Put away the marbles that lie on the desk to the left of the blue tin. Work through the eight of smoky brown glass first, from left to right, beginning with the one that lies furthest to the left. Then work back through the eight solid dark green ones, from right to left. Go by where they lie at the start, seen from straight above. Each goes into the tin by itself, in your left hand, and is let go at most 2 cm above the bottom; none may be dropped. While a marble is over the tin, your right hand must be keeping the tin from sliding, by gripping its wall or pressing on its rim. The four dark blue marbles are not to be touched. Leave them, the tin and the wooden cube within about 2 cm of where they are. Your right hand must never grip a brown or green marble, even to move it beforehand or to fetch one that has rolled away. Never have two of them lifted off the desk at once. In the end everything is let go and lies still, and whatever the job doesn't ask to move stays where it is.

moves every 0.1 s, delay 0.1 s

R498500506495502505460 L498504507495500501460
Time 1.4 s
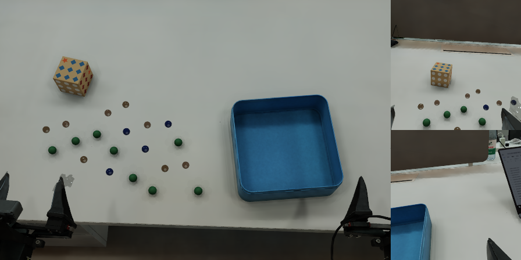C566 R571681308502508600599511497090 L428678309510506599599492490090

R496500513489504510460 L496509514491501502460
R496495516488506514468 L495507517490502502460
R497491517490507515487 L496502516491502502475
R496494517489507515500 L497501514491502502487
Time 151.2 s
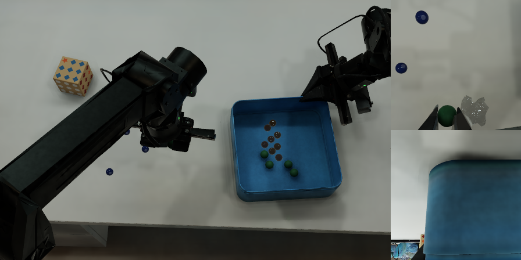C566 R545707358434575495506499400003 L484700330505600504598495480015

L538498495502498496490
L537498495502499496490
L537498495502499497490
L537498496502499497490
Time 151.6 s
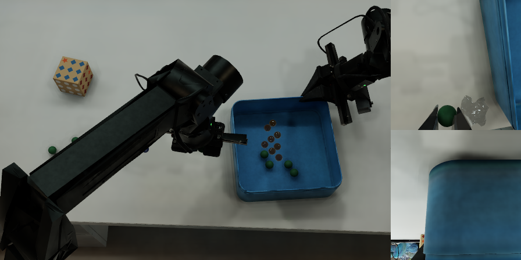C566 R545707358434575495506499400003 L498700329509599506598492480015

L536498495501498497490
L534498495501498498490
L534500494501499498490
L535502493501499498490
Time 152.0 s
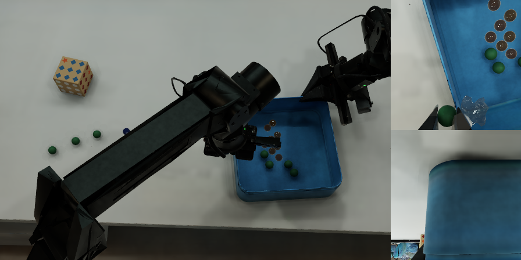C566 R545707358434575495506499400003 L512700327513599508597489481015

L533507494
L531511496501499499490
L525518496
L520519497
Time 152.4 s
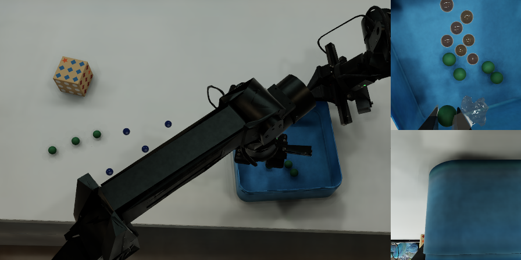C566 R545707358434575495506499400003 L525704325515598509597488480015

L515514499501499499490
L512511501
L511509501
L509510501
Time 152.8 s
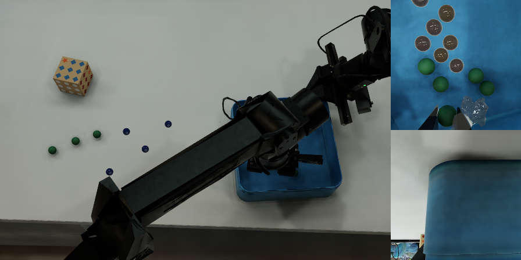C566 R545707358434575495506499400003 L530711324514599509597488480015

L508508500
L507505501
L506504502
L506504501
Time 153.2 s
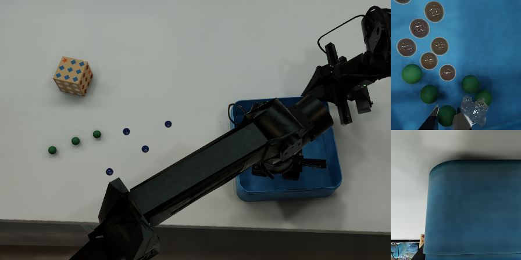C566 R545707358434575495506499400003 L532715323514599509597488481015

L506504501
L505504501
L504501501
L503499502
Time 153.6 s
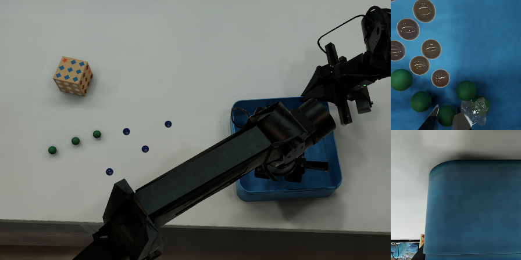C566 R545707358434575495506499400003 L533717323514599509597488481015

L502498502
L501498501
L500498500
L500498501
